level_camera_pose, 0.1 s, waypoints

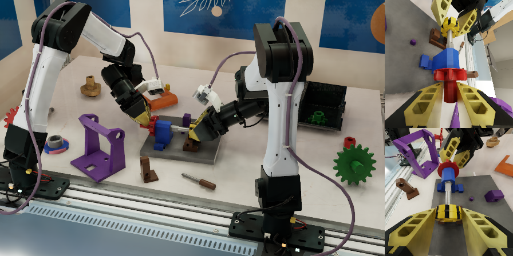R 7 688 1117, -84 53 14, 22 9 97, 43. L -122 686 1149, 57 52 -64, -14 -70 -70, 20. Camera 756, 0 52 85, 100 0 0
R502672529416553514522509597043 L469672537557552436486430430020

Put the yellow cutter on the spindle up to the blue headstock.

R498672530416552514522510597000 L469672537557552436486430430000
